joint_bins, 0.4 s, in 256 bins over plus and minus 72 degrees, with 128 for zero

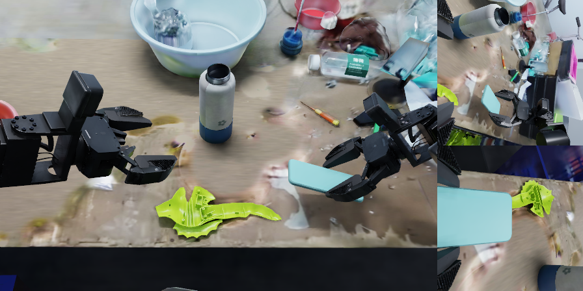R joints 56 -128 -36 -77 -80 4 70, 500 -246 78, -6 74 -67, 96 -14 -24, 78. L joints -73 57 -30 -119 104 70 4, 457 77 277, 47 -75 -47, -85 -53 0, 82. Camera 1 7 863, 60 -3 -80, -1 -100 3

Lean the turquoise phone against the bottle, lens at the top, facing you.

125 125 120 124 79 172 114 199 128 128 128 128 128 128 128 255
